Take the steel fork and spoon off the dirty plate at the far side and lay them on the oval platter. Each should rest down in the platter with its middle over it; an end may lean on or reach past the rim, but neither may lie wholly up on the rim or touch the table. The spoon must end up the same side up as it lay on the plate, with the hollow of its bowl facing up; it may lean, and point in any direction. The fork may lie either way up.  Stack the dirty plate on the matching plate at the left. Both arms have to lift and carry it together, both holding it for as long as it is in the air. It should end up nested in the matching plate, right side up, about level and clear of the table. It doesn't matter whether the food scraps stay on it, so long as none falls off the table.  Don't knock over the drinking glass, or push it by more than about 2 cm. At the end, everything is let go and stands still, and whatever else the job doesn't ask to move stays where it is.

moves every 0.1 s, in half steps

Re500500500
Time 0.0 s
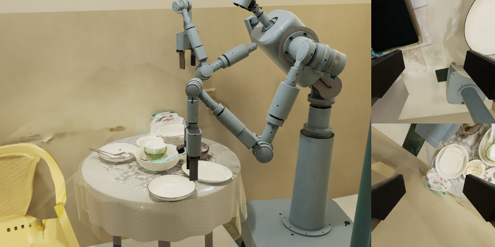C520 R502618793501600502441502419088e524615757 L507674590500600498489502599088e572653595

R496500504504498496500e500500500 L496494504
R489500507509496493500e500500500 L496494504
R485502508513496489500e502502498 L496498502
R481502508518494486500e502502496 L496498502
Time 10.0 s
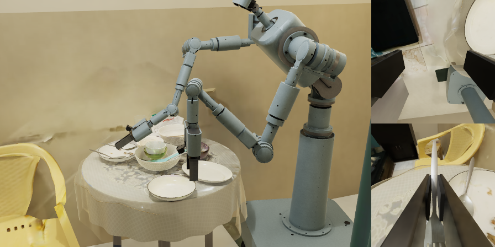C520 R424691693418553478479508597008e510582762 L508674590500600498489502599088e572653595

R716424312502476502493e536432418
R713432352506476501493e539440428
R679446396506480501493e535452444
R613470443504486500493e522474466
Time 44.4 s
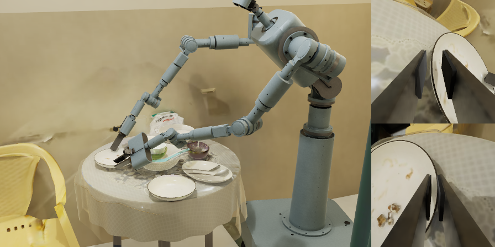C520 R407712733449579466478526594007e505586774 L419711686419556515477445580020e556643631

L500500500500500500492
L500500502500500500492
L500500500500500500493
L500498500500500500495
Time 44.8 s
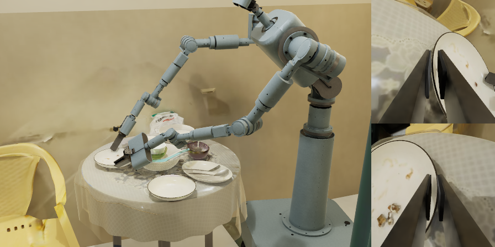C520 R407712733449579466478526594007e505586774 L419711686419556515477445580008e556643631

L500500500500500500495
L500500500500500500495
hold
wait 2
R498496500 L498496500500500500506
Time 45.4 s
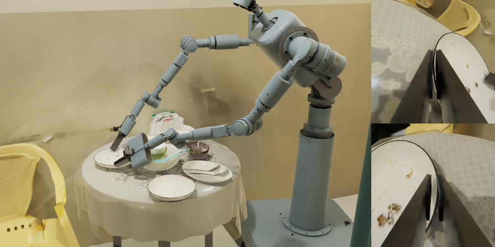C520 R407712733449579466478526594007e505586774 L419711686419556515477445580003e556643631

R496492502 L496492502
R494486501 L494486501
R492480501 L492482499
R490478501 L492478501e488492486
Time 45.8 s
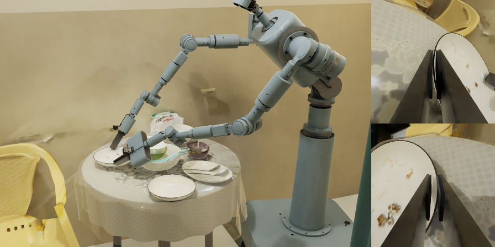C520 R406710733449579466478526594007e505584774 L418709686419557515476445580003e555642631

R490478501 L490478501e486492484
R490476501 L490476503
R488476501 L490474501
R492476501 L492474501
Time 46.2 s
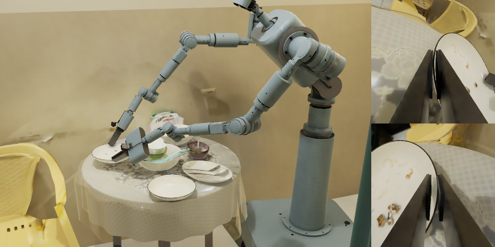C520 R404705733450579466479526594007e505581774 L416704686419557515476445580003e553641629

R496474502 L496474502
R498476500 L498476500
R498478500e495474511 L498476500
R500486500e497484512 L500486500
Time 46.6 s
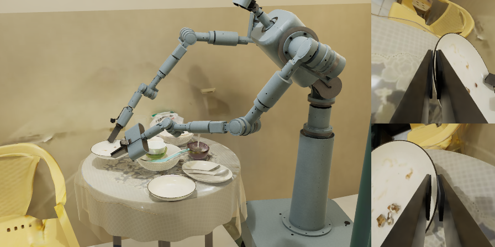C520 R404700733449579466479526594008e504576774 L416699686419557515476445580003e553641628

R500494500 L500496500
hold
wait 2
R499494490 L503492492
R500486480 L506486483500498500500
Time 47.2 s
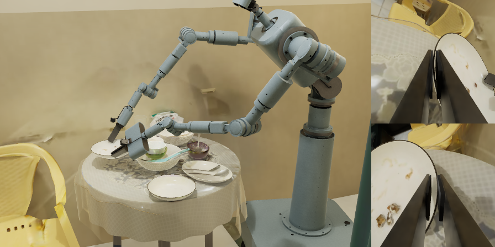C520 R404700733450579466479526594008e504575774 L416699686419557515476445580003e553641627

R503484476500496500500 L508484481500496500500
R503484476 L511486479
R503486478500496500500 L511486479500496500500
R507486477 L511488479
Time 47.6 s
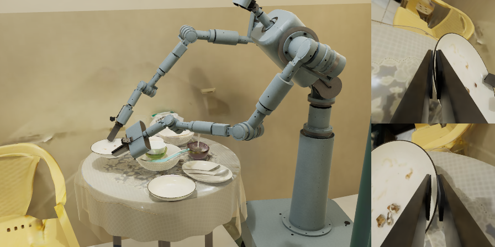C520 R405697728450579465476526593008e505573771 L418695681419557513474445579003e556644623

R509488479500496500500 L515490480500496500500
R509486477 L516488480
R509488479500496500500e500488504 L514488482500496500500
R511490477e497488508 L514490482
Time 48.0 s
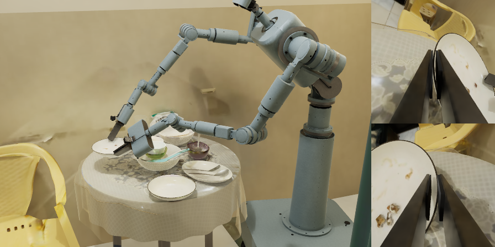C520 R407694723451580464473526593008e505570770 L422692676418557510471445578003e559647620

R511490479500496500500 L518492482500496502500
R513490479 L518492480e525518495
R510492481500498500500 L518494482500498500500
R513492479500496500500 L518494482500496498500
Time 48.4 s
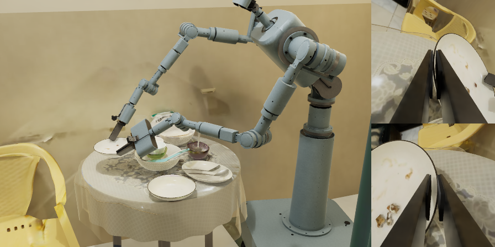C520 R409692719452580463471526592008e505568770 L425691673418556508470445578003e563650618

R515492478 L520494482
R515492478500496500500 L520494482502496500500
R513492479e497492510 L520494482
R512494481500496500500e496492514 L520496482500498500500
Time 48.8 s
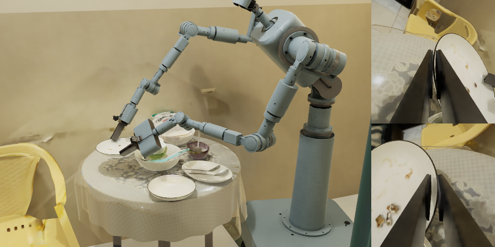C520 R412691714453580462468525591008e506566770 L430689668418557506467445577003e567653616

R516494480 L520496482500496500500
R516494480500496500500 L522498482
R515494480 L522498484500496500500
R514496482500496500500 L522496484e524514501
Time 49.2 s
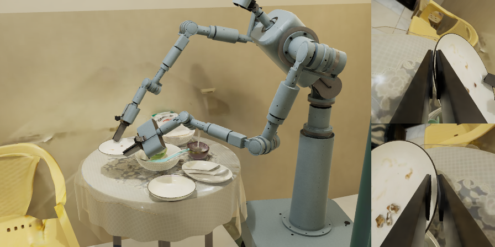C520 R416690710455580460466526590008e505564771 L434688665418557504465445576003e571655614

R516496480 L522498484500498500500
R516496480498496500500 L522498482500496500500
R516496480e497498512 L522498484
R516498482500498500500 L522498486500496500500
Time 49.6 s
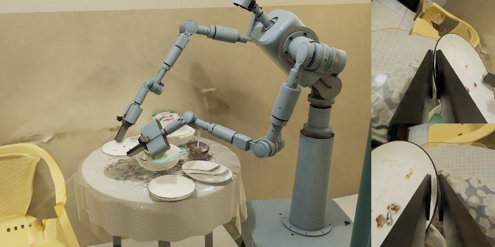C520 R418689707455579459463526589008e505563772 L438688662418557502464445575003e575658613

R516498480500498500500 L524500485
R516498480500496500500 L524500483500496500500
R516498480 L522498484
R516498482500498500500 L522500486500498500500
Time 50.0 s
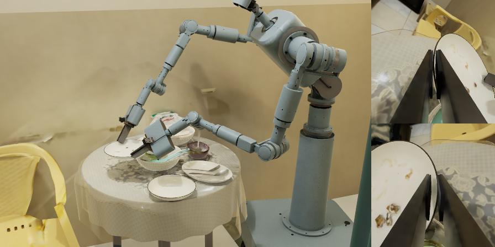C520 R423689702456580458461525589008e505563772 L444687658418557499461445574003e580660612

R518498480498496500500 L524500485500496500500
R518500480 L524500483
R516500482498498500500 L522500484500498500500
R518498482500496500500 L524502485500496500500
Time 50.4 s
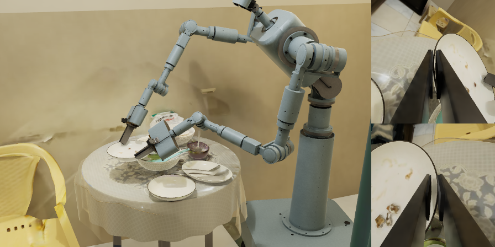C520 R426688698457579457459525588008e504563775 L448687655417556498460444573003e584661610

R518500482e502498496 L524502485
R518500482500498498500 L524502485500496500500
R521500478498496498500 L524500487
R514502486e496508514 L524502487500496500500e516504486
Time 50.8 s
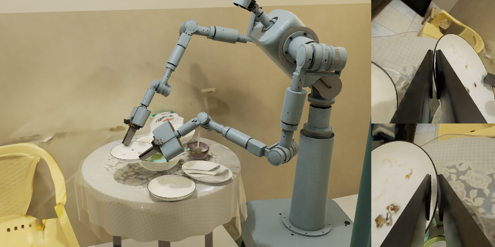C520 R430688695458580456457525587008e505563773 L453687652418556495458444572003e589663609

R516500482500498500500 L522504484e516504486
R518500480500496500500 L524502487500498500500
R518502482 L524502485500496500500
R518502482498498500500 L522502484
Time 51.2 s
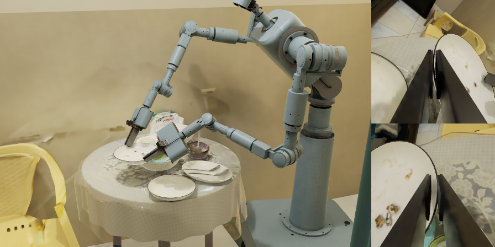C520 R434689690459579455454525585008e504565775 L458687648418556493456444571003e594664607

R518502480498498498500 L524504487500496500500
R518502482500496498500e503498488 L524504485
R516502484 L522504486500496498500
R519502478498498500500 L524504485
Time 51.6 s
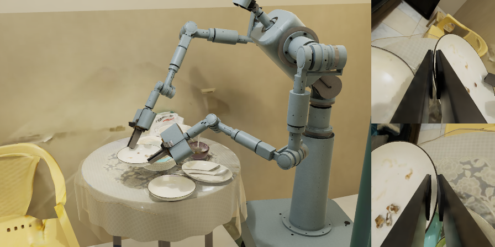C520 R437689687461580454452525584008e504566775 L463688645418557490454445569003e598665606

R518504480 L524504485500498500500
R520504480498498500500e504496484 L524504485500496500500
R518504482498496498500e507490477 L524504487
R516502486502494500500 L524504487500496500500
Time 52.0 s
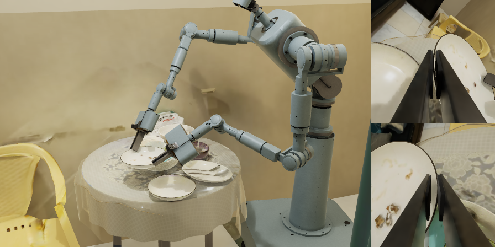C520 R441690683462579452449526582008e504567775 L468688642418557488452445568003e603666605

R518502482 L524504485
R518504480500498500500 L524506487500496500500
R518504480 L524506485
R518504482498496498500 L524504485500496500500
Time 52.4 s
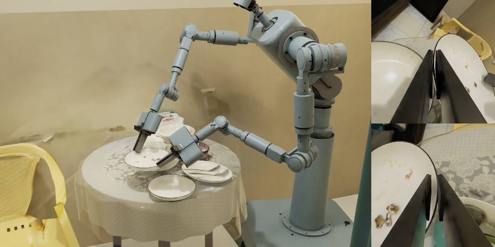C520 R445691679463579452447525581008e505569774 L473689639419556486450445567003e608667604

R518504480 L524504485
R518504482500498500500 L524506487500496500500
R518504482500498500500 L522506486
R518504480500496500500 L524506487500498500500
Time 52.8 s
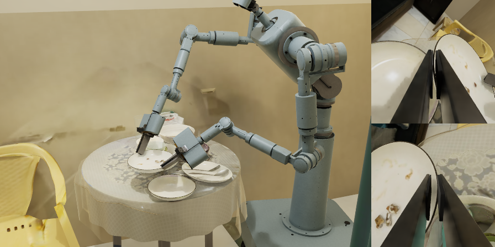C520 R448691676465579451445525580008e505570773 L477690636419556484449445566003e612667603

R518504480 L524506485500496500500
R518506480500498500500 L524506485
R520506480498496498500 L524506485500496498500
R518506482 L524508485
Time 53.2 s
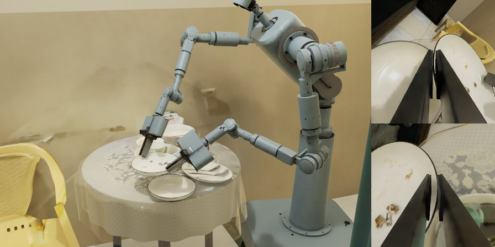C520 R453693671466579449443526578008e506571770 L483691633420557482447445564003e618667601

R518504480500498500500 L522506486500496500500
R518504480500496500500 L524506485
R518506480 L524506487500496500500
R518506482500498500500 L522506484
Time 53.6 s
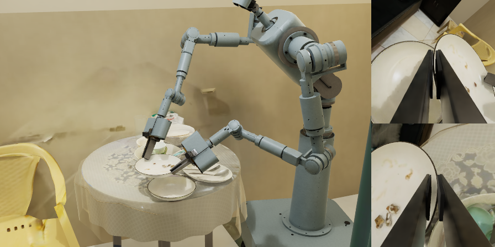C520 R456694668467579449441525577008e507572768 L487692630420556480445445563003e622667601

R520506480500496500500 L522508484500496500500
R519506478 L524508485
R518506480500498498500 L524508487500498500500
R518506482500496498500 L522506486500496500500
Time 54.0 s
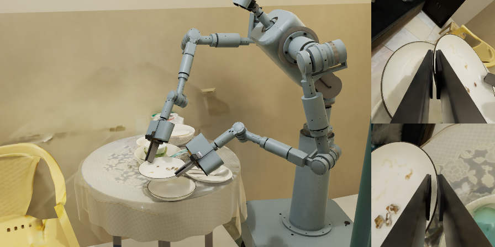C520 R460695663469580448439525575008e508574765 L492694626420556478444445562003e628666599

R516506482e502514496 L520506486
R514506484e500518502 L518506488500498500500
R516506484498498498500 L517506490
R512504487 L515506492500498500500
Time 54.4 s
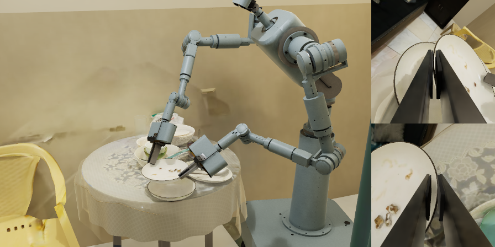C520 R463696660470580448438525574008e509576764 L495694624421556476443445561003e631666598

R509502491 L511504493
R507504493500500500500 L509504493500498500500
R507504491 L511504493
R507504491498498500500 L511504493500498500500
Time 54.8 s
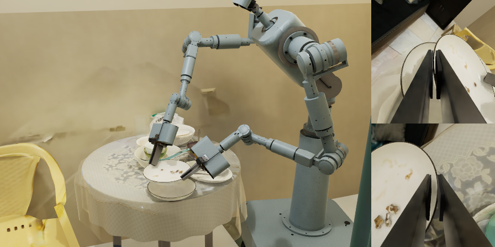C520 R465697658470580447436525573008e510577762 L498695622421556475442445560003e634666598

R509504491 L509504493
R507502493 L509504495e501498488
R505502493 L509504495500498500500e499498488
R505502495 L507502495
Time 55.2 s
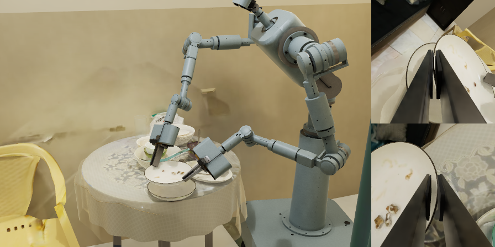C520 R466698657471579447436525572008e510578762 L500696621421556474441445559003e635665596

R505502495 L504502496
R505502495500500498500 L504502496
R505502495 L504502496
Re496518514 L504502496500498500500
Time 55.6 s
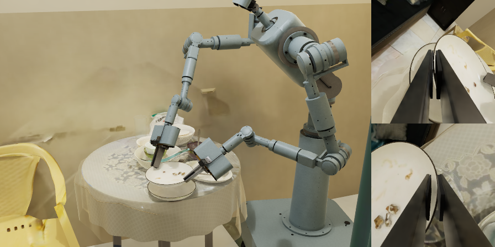C520 R467698656471580447436525572008e511578760 L501696621421556474441445559003e636665596

R504502496e494522519 L504502496
R504502496 L504502498
R502502496 L504502498
R502502496500500500500 L502502498
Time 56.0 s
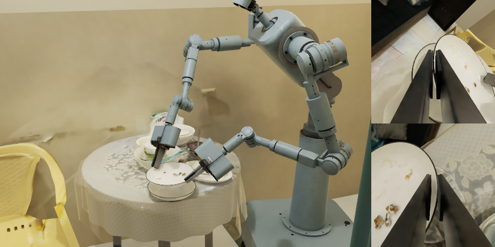C520 R467699655471580447435525572008e510581762 L501697620422556473440445558003e637665596

R502502496 L502500496
R502500496e497512510 L504500496
R504502496e497516512 L504502498500498500500
R505502495498500498500 L504504498
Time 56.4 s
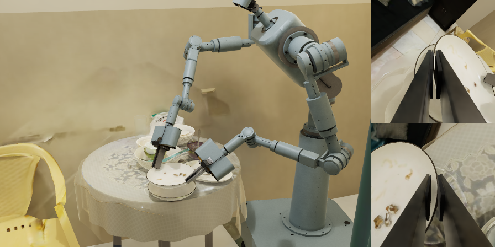C520 R468699654472580447435525572008e510582763 L502697619422556473440445558003e637664595

R502502498 L502502498e497498490
R502500498 L504502496e497498488
hold
Re499510508
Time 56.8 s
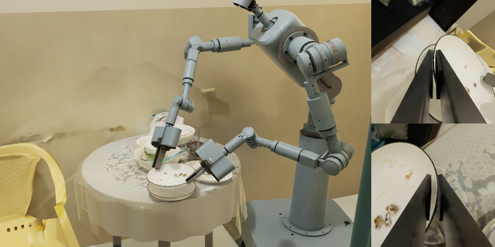C520 R468699654472580447434525571008e510583763 L503697619422556473440445558002e637664594

Re499510508
hold
hold
hold
hold
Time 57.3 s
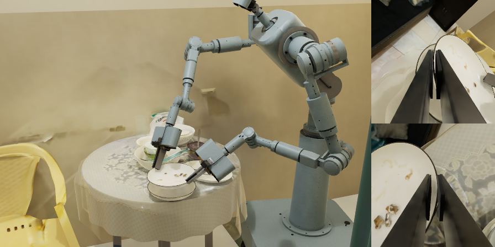C520 R469699654472580447435525571008e510584763 L503697619422556472440445558002e637664594

hold
L498500500
R495508495 L494508497
R491514491 L491518493
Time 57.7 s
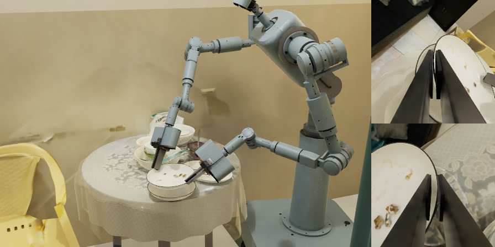C520 R468700654472580447435525571008e510584763 L502698619422556473440445558002e637664594

R491518491e510522487 L489520491
R489518491e509530493 L489522491
R495518493 L493522493
R502518498 L498520496
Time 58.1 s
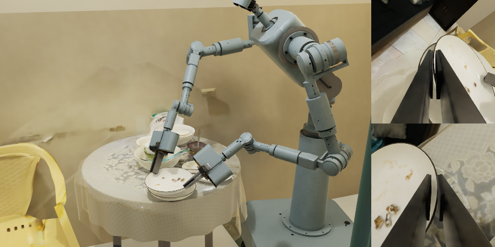C520 R466704653472580447435525572007e513589760 L500703618422556473440444557002e636664593

R502516500 L500518500
R502516498 L500518500
R500514498e503526508 L500514500
R500510500e503526510 L500510498
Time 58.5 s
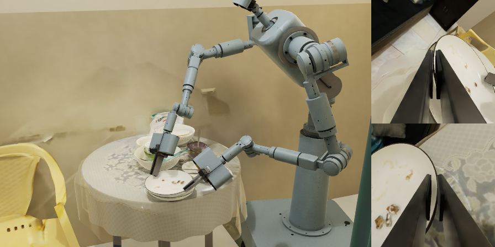C520 R466707652472580447435524572007e513592760 L500706617422556473440444558003e636664593

R502510500 L500508500
R500506500 L500506500
R500502500500498500514 L500504500500500498514
R500502500500498500509 L500502498500500498509
